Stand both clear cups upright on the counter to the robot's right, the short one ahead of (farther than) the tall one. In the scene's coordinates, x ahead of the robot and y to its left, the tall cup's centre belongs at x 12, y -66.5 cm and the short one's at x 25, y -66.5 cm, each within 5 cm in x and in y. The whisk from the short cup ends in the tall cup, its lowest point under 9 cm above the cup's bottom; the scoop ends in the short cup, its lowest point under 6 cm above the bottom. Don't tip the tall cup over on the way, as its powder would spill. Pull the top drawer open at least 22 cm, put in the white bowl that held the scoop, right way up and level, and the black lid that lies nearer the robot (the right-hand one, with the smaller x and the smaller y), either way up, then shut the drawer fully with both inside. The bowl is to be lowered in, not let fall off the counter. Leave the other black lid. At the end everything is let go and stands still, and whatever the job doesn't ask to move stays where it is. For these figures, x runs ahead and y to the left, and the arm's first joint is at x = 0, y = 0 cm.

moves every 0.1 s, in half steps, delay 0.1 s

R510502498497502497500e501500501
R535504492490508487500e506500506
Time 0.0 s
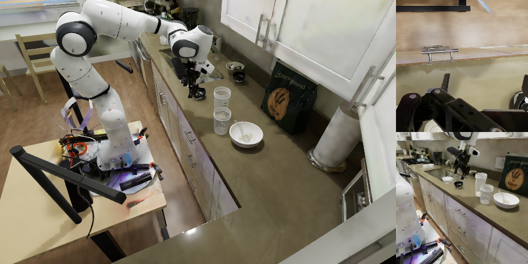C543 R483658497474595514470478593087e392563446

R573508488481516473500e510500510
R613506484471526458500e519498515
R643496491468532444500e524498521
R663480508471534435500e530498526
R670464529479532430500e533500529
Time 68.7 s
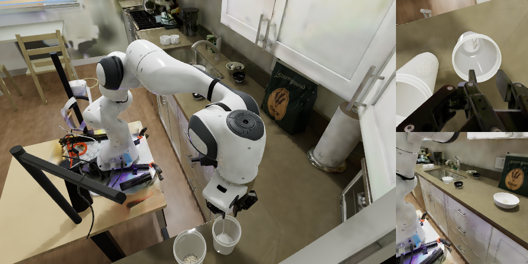C543 R521651325502600500599498512031e443585418

R516530563514488488500e485478521
R522540589520482483500e479470530
R527548613525476477500e472462540
R529554637529474473500e464456546
R523560657532472470500e454452550
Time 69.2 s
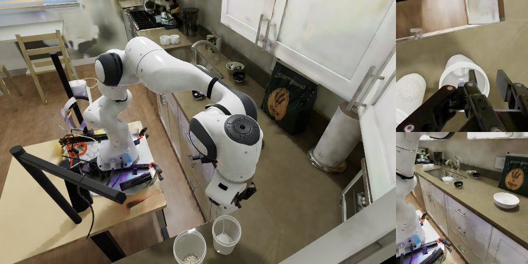C543 R525658340507599514597490520031e440581422

R515564677533472466500e446448553
R507566694535472464500e436444557
R493568708535474464500e427444558
R478568718535476464500e419444558
R462568725535478464500e413446555
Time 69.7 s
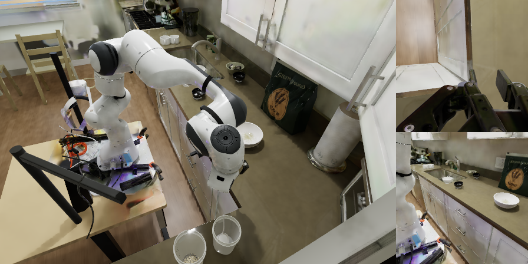C543 R528670376518590539589468532031e433574430

R444568727532480464500e405450552
R425568726531484466500e399454547
R408568721528488468500e396458541
R394568712526492473500e393464535
R380566698524494476500e393470530
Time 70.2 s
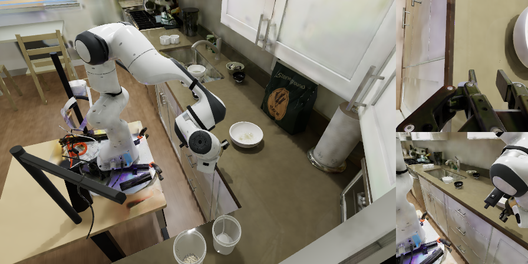C543 R517684420524575561578448533031e420568438

R370564683518496479500e394476523
R364562666515498481500e397480517
R361558646513500484500e400486511
R363552626510500487500e405490506
R370548605507502490500e412494501
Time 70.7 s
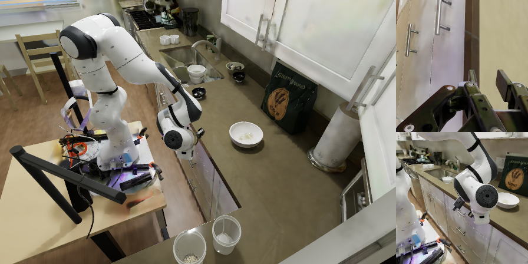C543 R495696451525566571573439531031e408564442

R384542585503502491500e421496498
R402534566501502493500e432498495
R424526546500504494500e443500495
R452518526498504493500e457500495
R479510507498506493500e472500495
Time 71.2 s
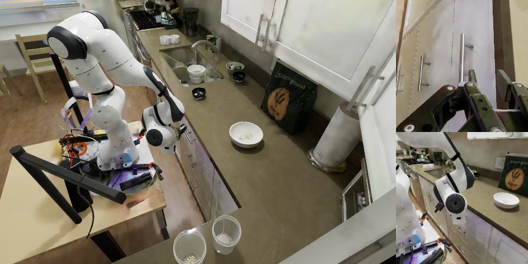C543 R474703468523562575572437531031e398563442

R496506496496506493500
R504504490497508494500
R507504490496508496500
R507506490496508496500
R507506490496508496500
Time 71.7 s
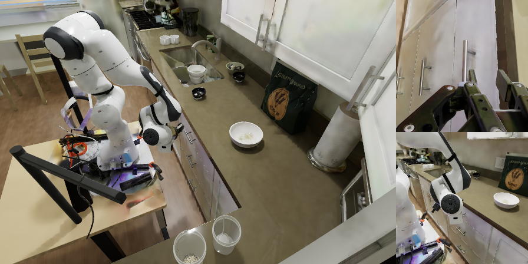C543 R472703469524562574571437530031e395563442

R506506491499506496500
R501502493
R500502494
hold
hold
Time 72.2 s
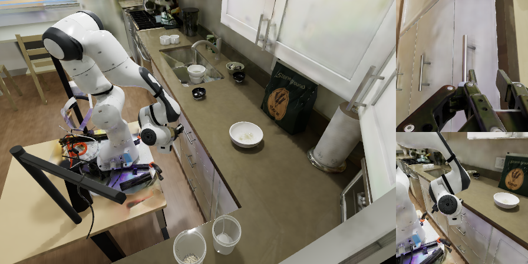C543 R473704468527562573571436529031e394564441

hold
hold
R507514507
R513528513
R520554525
R524580529
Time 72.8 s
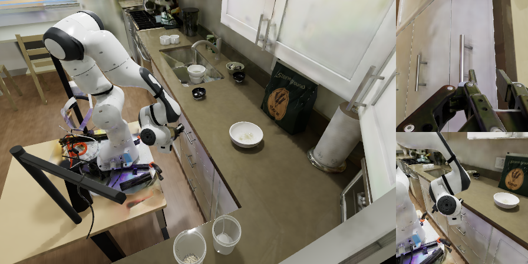C543 R474704470529561574570434527031e397564442

R527588526497496506500
R533598529496494507500
R537602536499492507500
R540604542500492506500
R539604555500492506500
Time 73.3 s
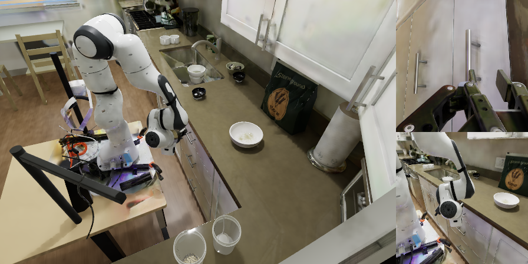C543 R478716475530562572570434527031e417566446

R538602562500494506500
R531584558501494504500
R525570552503494506500
R520558545504496504500
R520546539
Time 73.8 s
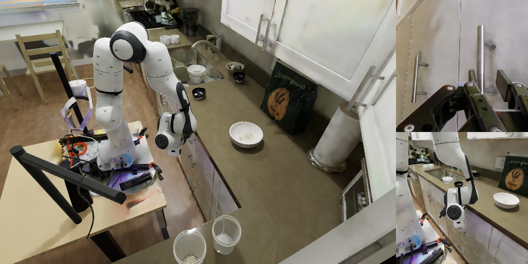C543 R482729483528564572570436530031e437573454

R516540538
R512530531
R507522524
R507516518
R506512517
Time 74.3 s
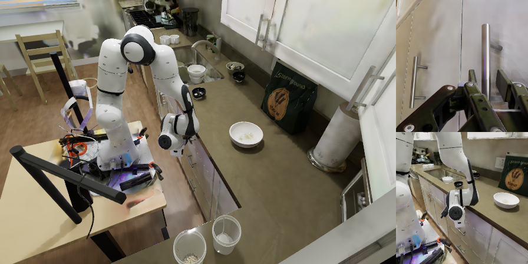C543 R484733487527564572571436530031e442577458

R504510513503498500468
R502508507501500501468
R501504501501500501470
R501500499500500500480
R500498494500500500488
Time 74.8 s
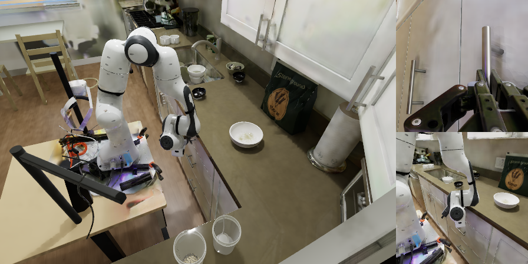C543 R485735489526563573571436530012e445579458

R500498494500500500487
R500498494500500500487
R500498494
R500498494
R500498494
R499498496
R489498492
R479498488
R466498481
R453498477
R427498466
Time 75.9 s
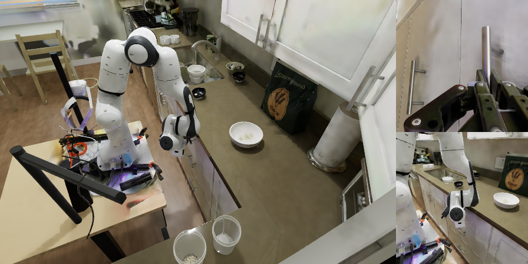C543 R484735489527562574571435529012e445579458

R405500455
R407500457
R402500455
R407500457
R416500460
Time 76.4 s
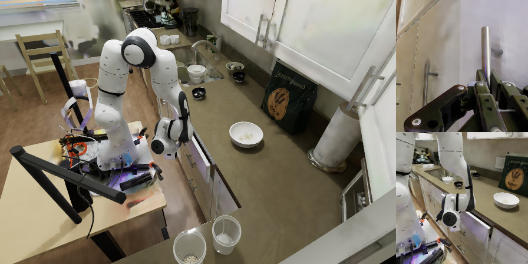C543 R474735485527561575570434528012e444578455

R425500463
R434500467
R447500474
R454500475
R460500478
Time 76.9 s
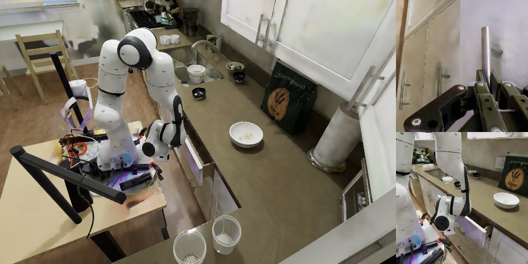C543 R465735481527561575570434528012e443577452

R460500478
R460500478
R457500478
R457500478
R463500481
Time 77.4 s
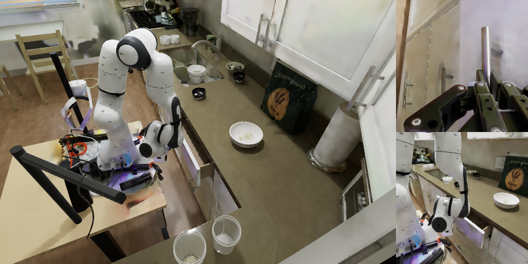C543 R462735480527561575570434528012e443577451

R469500481
R474500483
R476500485
R477500486
R477500486
R477500486
R477500486
R480500486
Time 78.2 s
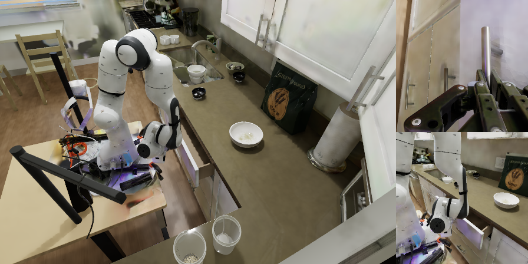C543 R460735479527561575570434528012e443577450

R483500489
R486500489
R486500489
R487500490496500501514
R490500490496500501513
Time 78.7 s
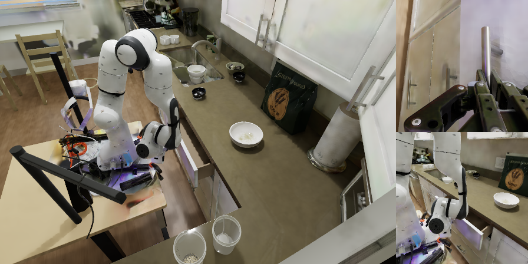C543 R459735478527561574570435528012e443577450

R491500492496500501513
R496496499499500501506
R500494508
R500494508
R500494508
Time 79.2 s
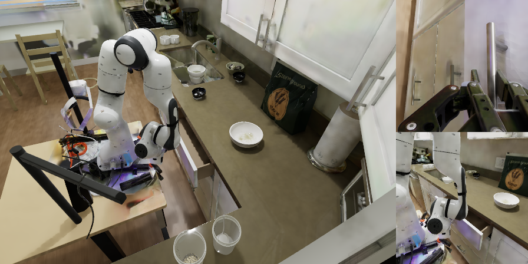C543 R458735476527563573571436529026e442577450

R500494508
R502496510
R503496506
R504498504
R510482493
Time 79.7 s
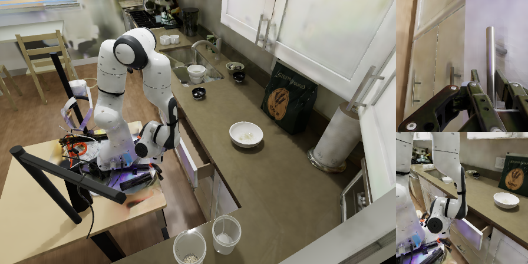C543 R457735477526563573571436530026e441576450

R512466481
R519440469496492496500
R525418463489482492500
R531406463481472485500
R535400470479466482500
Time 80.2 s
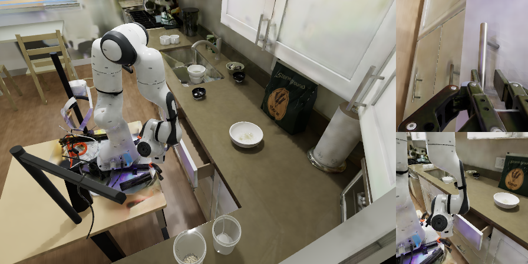C543 R459728471519567572567437540026e428570447

R535402475476464479494
R534408477476462479494
R539428482476460479492
R548446485476460482500
R561472489474458483491
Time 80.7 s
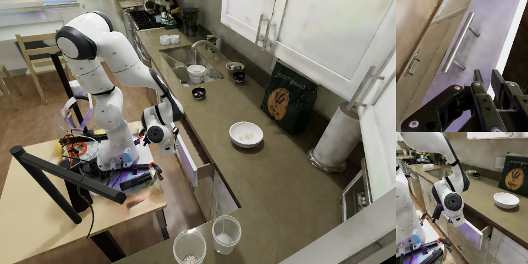C543 R467713466510575565544438565016e403564443

R573492490473456485494
R585506493472454486489
R590516493472452489494
R583528495472454492492
R578536492473456493500
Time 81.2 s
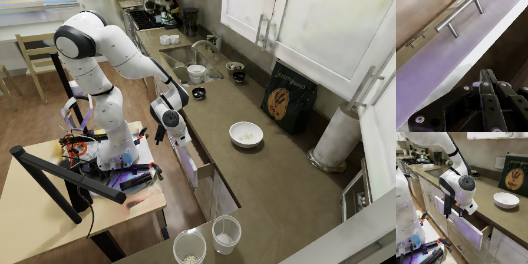C543 R480709465504585553518447583003e402564444

R556556491476460493500
R541574490479462493500
R522580488484468496500
R511580489486472497500
R501564490492480500499
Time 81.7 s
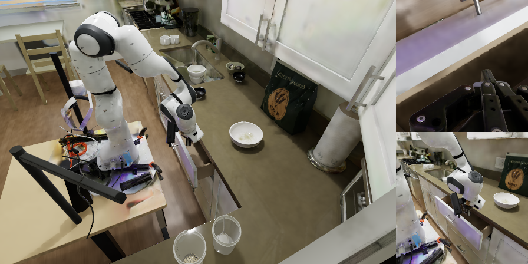C543 R486716463500591541499459591001e413565448

R496546493496486501499
R490530493500492500499
R489520495501494499499
R483516492
R476516490
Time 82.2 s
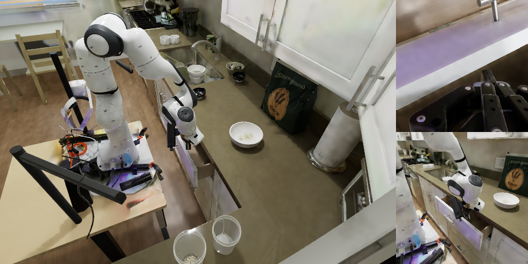C543 R484720462498592539495461592001e418566450

R463514486501496504499
R454510481500496506499
R440506473497496511499
R422508466495498520499
R400508459491500533499
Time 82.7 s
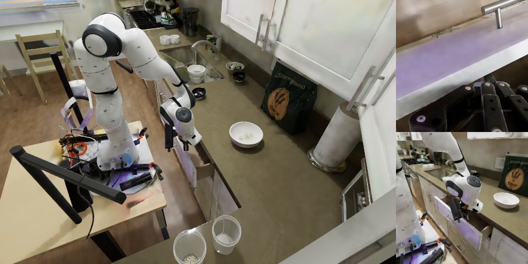C543 R480721460496593537494463593000e417565449

R385508458489500540499
R398508465492502537499
R403506467493502535499
R413504472493502533499
R420504476493502533499
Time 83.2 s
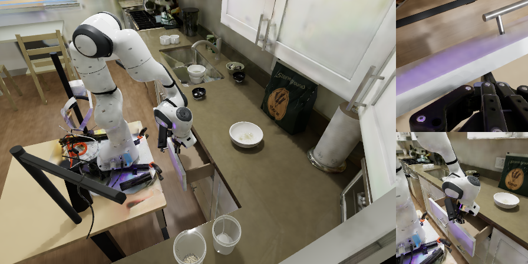C543 R465722453478593529500471596000e412565447

R429502478495502531499
R440502484498502525499
R447502485497502523499
R452502487499502521499
R453500488499500521499
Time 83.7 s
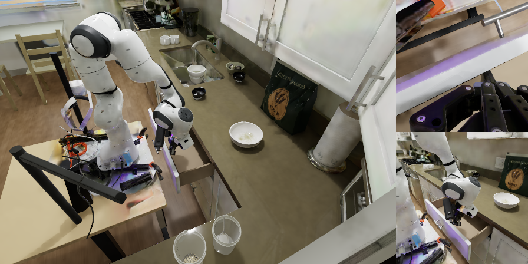C543 R459722450470592525503475597000e412564446

R453500488500500520499
R453500488500500520499
R452500487500502520499
R456502488500502520499
R462502491500500517499
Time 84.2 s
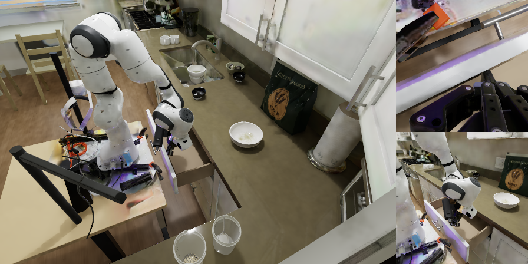C543 R456722449465591523505477597000e412564446

R466502492502500516499
R470502493502500513499
R472502495502500513499
R472502495502500513499
R474502495503500511499
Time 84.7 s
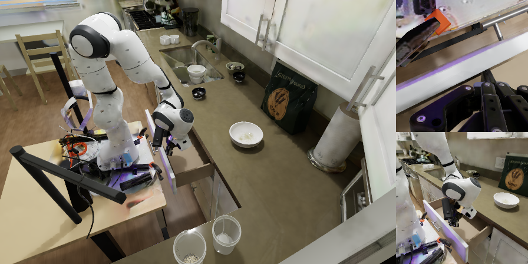C543 R454721449462590523505477597000e412564446

R482502496503500508499
R489504497
R494504497
R499504499
hold
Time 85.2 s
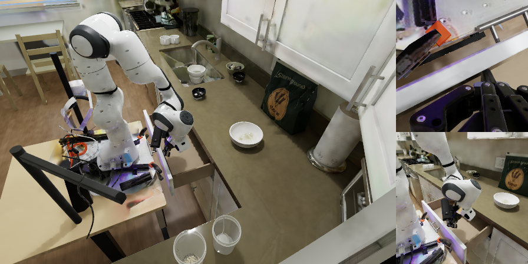C543 R451722448460588524507477597000e412565445

R504502499
R506500500
R506500500
R506500500
R506500500
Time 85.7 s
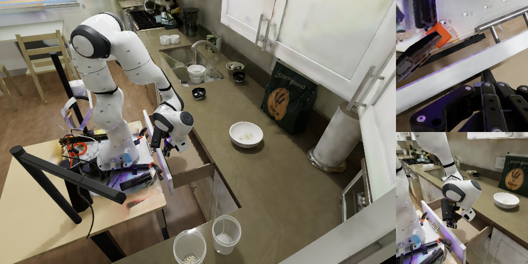C543 R451722448459588524507477597000e413565446

R506500500
R506500500
R506498500
R506498500
R504498501
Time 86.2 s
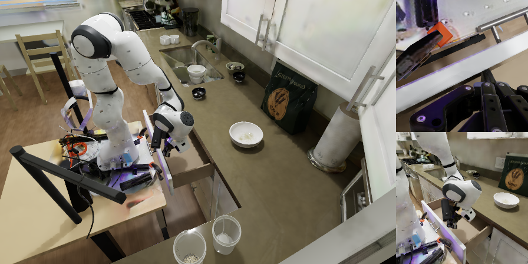C543 R451722448459588524506477597000e413565446

R506498503
R504498501
R503498503
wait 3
R506494520500498497499
R512488537500494494499
R521478562500488492499
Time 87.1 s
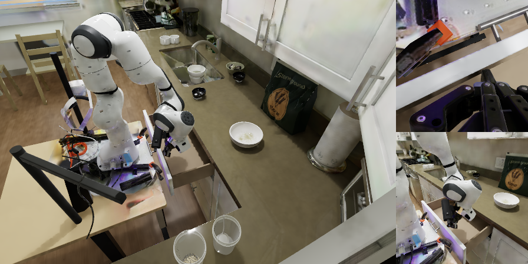C543 R451722448459588523505477597000e413565446

R529470582501484487499
R531464591503484486499
R531462597503484486499
R530460596503484486499
R528460597501484487499
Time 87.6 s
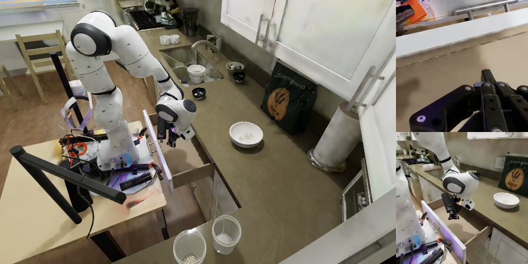C543 R457717463463591520489475596000e408564448

R519468575501490490499
R519468575501490490499
R519468578501488490499
R524464587503486489499
R518470573501490490499
